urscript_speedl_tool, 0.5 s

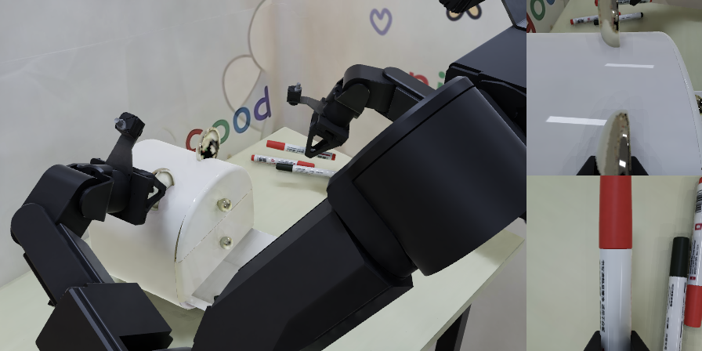R 94 719 1116, -48 88 6, 14 0 99, 14. L -158 573 787, 46 50 74, 85 -1 -53, 17. Camera 814, 0 57 82, 100 0 0

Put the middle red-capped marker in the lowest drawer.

speedl(in_tool([0.003, -0.109, -0.052, 0.11, 0.02, -0.18]), a=5) # right
rq_move(243) # right
speedl(in_tool([0.000, 0.000, 0.000, 0.00, 0.00, 0.00]), a=5) # left
rq_move(239) # left
